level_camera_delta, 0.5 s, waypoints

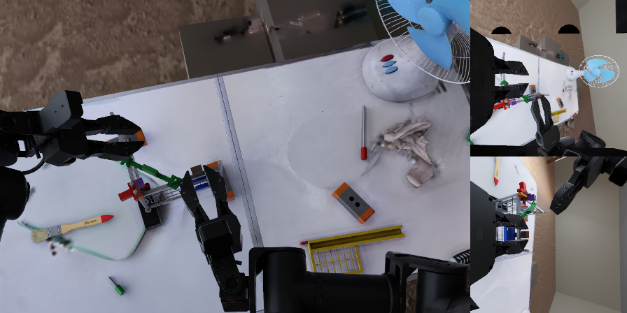R -74 945 294, -32 29 90, 94 1 33, 30. L -193 867 346, 65 71 29, 29 12 -95, 23. Camera 1112, 0 94 34, 100 0 0

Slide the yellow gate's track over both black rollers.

R543465474499491512510 L510502492499496499540
